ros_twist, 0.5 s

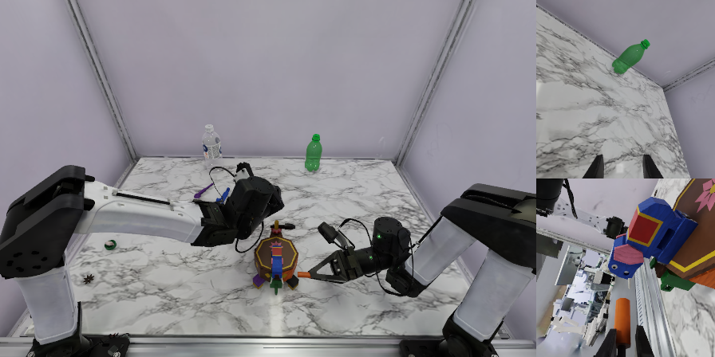R 139 -112 117, -21 97 -8, 37 0 -93, 11. L 327 -16 193, 87 -38 -31, -7 -72 69, 31. Camera -174 1 659, 77 -1 -64, 0 -100 1

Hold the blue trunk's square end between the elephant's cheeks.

right_twist: {linear: {x: 0.000, y: 0.000, z: 0.000}, angular: {x: 0.00, y: 0.00, z: 0.00}}
right_gripper: {position: 0.000}
left_twist: {linear: {x: 0.097, y: 0.033, z: -0.061}, angular: {x: 0.52, y: 0.20, z: -0.11}}
left_gripper: {position: 0.032}
